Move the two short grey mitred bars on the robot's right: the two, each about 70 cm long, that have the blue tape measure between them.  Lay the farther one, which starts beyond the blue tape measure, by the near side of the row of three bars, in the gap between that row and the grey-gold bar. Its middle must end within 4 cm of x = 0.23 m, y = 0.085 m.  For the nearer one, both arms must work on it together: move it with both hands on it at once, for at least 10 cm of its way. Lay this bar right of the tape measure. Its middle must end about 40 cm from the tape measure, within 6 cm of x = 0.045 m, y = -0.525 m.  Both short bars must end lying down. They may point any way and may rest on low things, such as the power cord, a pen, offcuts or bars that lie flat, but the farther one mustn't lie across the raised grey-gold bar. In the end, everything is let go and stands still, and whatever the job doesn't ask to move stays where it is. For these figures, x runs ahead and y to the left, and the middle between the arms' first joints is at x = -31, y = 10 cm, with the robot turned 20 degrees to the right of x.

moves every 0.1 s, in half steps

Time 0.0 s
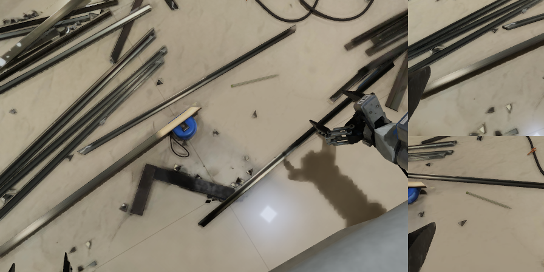C573 R563742338445556562575500567102e650652229 L415742256482558580598503520102e470659126

R483510513500492496500
R463522527501486491500
R451526541502480489500
R448528542500478488500
R452528544500478488500
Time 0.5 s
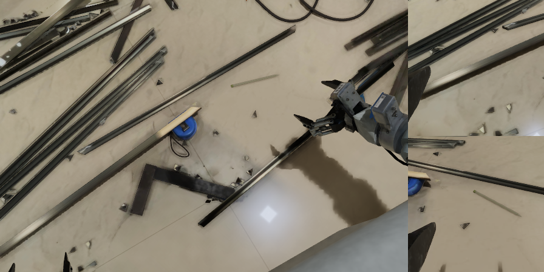C573 R554748345441561553564495577102e649658244 L415742256482558580598503520102e470659126

R450528543500478488494
R449532545501476487494
R454526540501478487495
R456528540501478487490
R451532541501476487491
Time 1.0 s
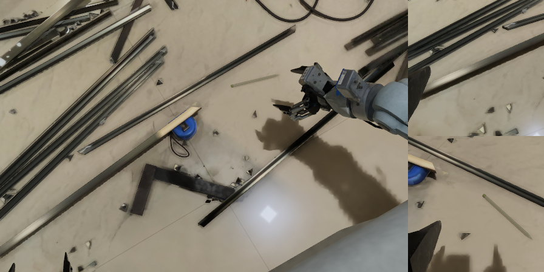C573 R543755353439568541547489587093e645666262 L415742256482558580598503520102e470659126

R460526537500480488494
R460524537500478488488
R456532540500474484489
R467522534502482489492
R463522532502480489486
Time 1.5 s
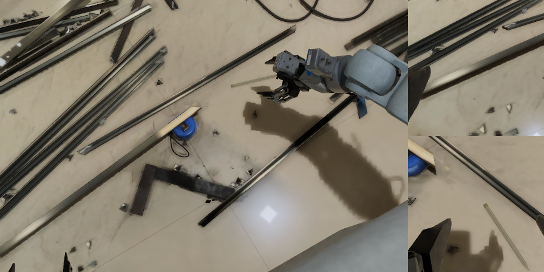C573 R531763362440575528525485596075e634672280 L415742256482558580598503520102e470659126

R457536531498472483488
R466518531501484491492
R470518531502484489488
R467536525498472483489
R452530535500468484484
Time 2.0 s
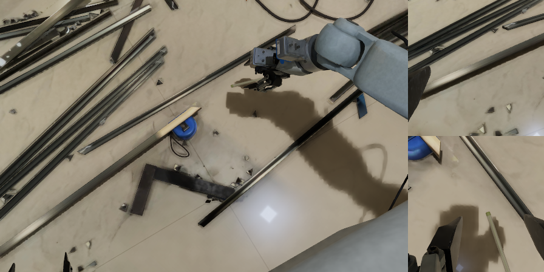C573 R522771368446583514500484599055e621676294 L415742256482558580598503520102e470659126

R459530539501470482490
R463534532499470481490
R465530528499470481494
R482518520500482488500
R486516517502484489500
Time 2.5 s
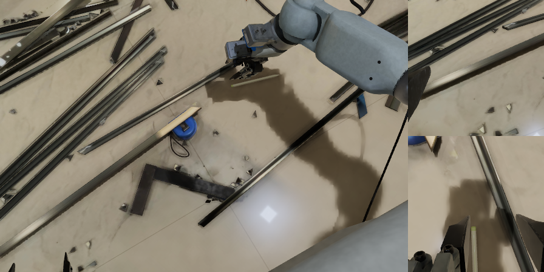C573 R514777373456590502475486596043e602677308 L415742256482558580598503520102e470659126

R488524514499478486500
R478516510499480490500
R487514515502484489500
R497518510500486488500
R490512506501486491500
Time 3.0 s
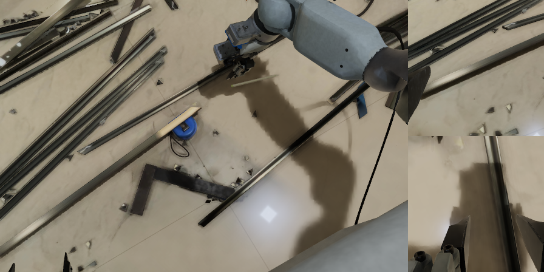C573 R510782375465594495458489590043e590675315 L415742256482558580598503520102e470659126

R493510508501488491500
R497508505500490493500
R494508506499490495500
R497512505500488493500
R495510504500490493500
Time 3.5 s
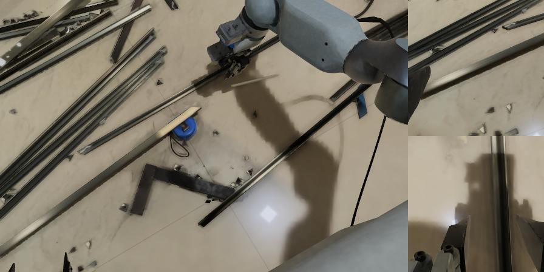C573 R508784376471595491448492585043e581674318 L415742256482558580598503520102e470659126

R498504503500496496500
R502500504
hold
hold
hold
hold
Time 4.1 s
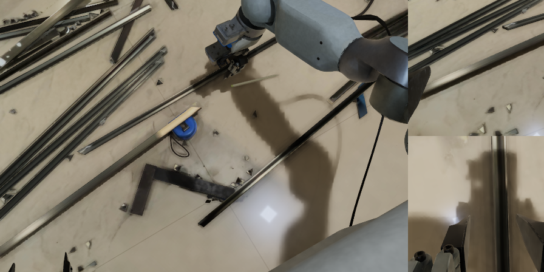C573 R508785376472596491447493585043e578673318 L415742256482558580598503520102e470659126

hold
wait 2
R489524507
R477548512
R481536505
R496528502
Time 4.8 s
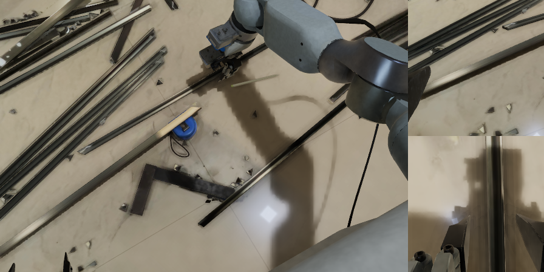C573 R505791377472596491447493584043e568674318 L415742256482558580598503520102e470659126

R498534503
R490530494
R496518495
R503508502500500500485
R499504502500500500485
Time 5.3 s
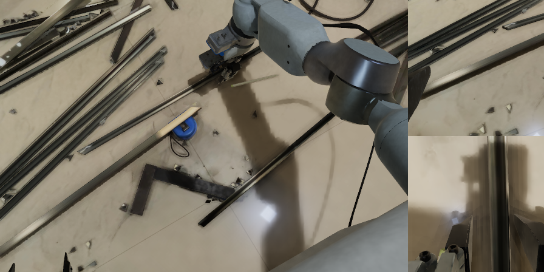C573 R504796377473596491447493585034e561673318 L415742256482558580598503520102e470659126

R496502500500500500462
R496500500500500500469
R497500498500500500482
R497500498500500500484
R498500499500498500484
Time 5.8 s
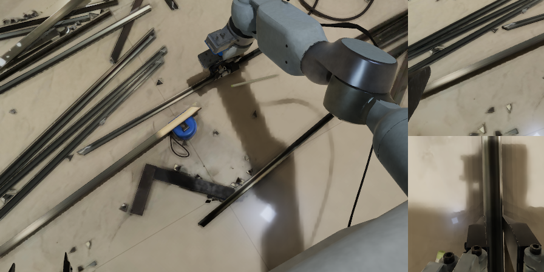C573 R504796377473596491447493585016e560673318 L415742256482558580598503520102e470659126

R501502498500500500484
R498492499
R497482498
R497466498
R490452497
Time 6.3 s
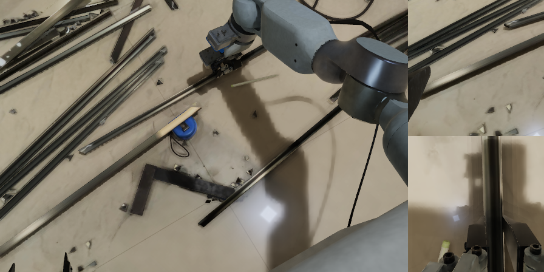C573 R505792378474596492448493585016e566673318 L415742256482558580598503520102e470659126

R488468497
R487488495
R492500493
R496500495
R498500496
R498500496
R498500496
R497500498
R497500498
R498500496
R495500497
R495500497
R497500498
R495500497
R495500497
R495500497
R495500497
R495500497
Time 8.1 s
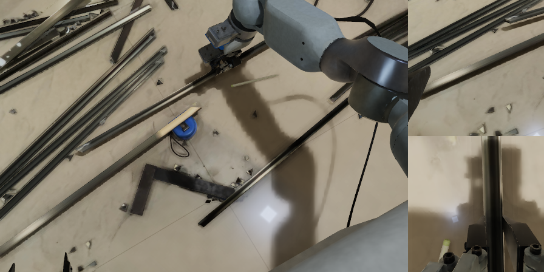C573 R504789377473596491447493585016e570674318 L415742256482558580598503520102e470659126

R497500498
hold
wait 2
R482488487502498501490
R467476477503496502490
R451474465502494504490
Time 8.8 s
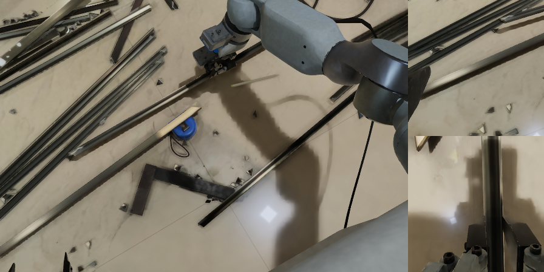C573 R499786374472596492446491584016e573675318 L415742256482558580598503520102e470659126

R444476461504494505490
R447480460505494503490
R447486460505494503490
R445492459505494503490
R446494457505494503490
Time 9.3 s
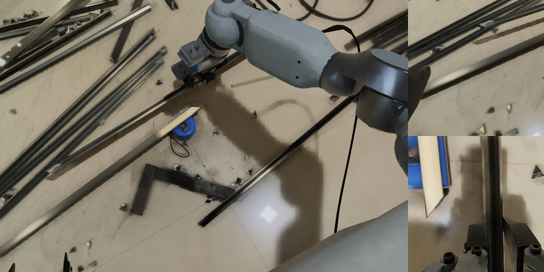C573 R485783364469595495444486582016e574677315 L415742256482558580598503520102e470659126

R444496456505492503490
R443498458505492503490
R443498458505494503490
R444500456505494503490
R444502456505494503490
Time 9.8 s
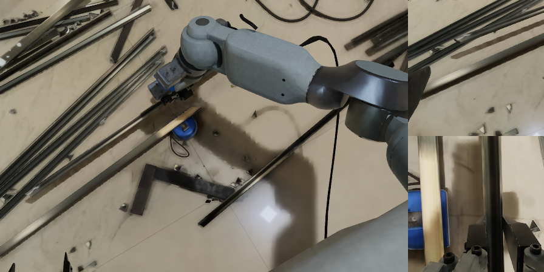C573 R471782354467594497440481578016e569680312 L415742256482558580598503520102e470659126

R444504456503494502490
R445504459503494502490
R445508459505496503490
R451510460505496503490
R451512458503494502490e468502491
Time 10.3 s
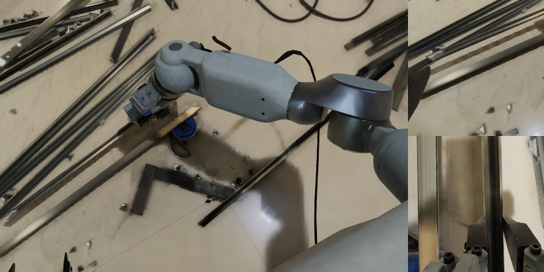C573 R457783343464593499438477575016e561683308 L415742256482558580598503520102e470659126

R447514460505494503490e463498492
R448510466506494501490
R452510468503496502490
R455510474505496503490
R470510480
